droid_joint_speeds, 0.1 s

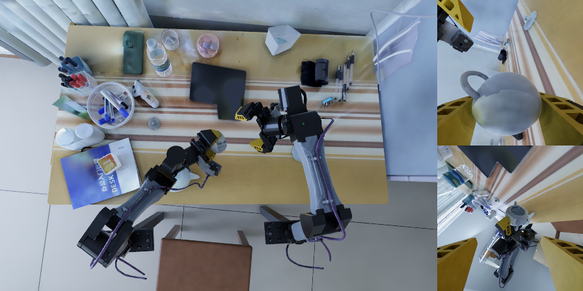R joints 9 105 102 -74 -45 63, 356 -136 226, 3 72 -70, -75 -44 -49, 93. L joints -39 103 48 36 22 78, 334 -45 129, 43 -85 -31, -44 10 -89, 73. Camera 225 -36 1173, 9 -1 -100, -5 -100 1

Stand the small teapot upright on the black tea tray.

[0.24, 0.04, -0.25, 0.44, 0.00, 0.32, 0.00, 0.13, 0.27, -0.05, 0.66, 0.17, 0.65, 0.66]
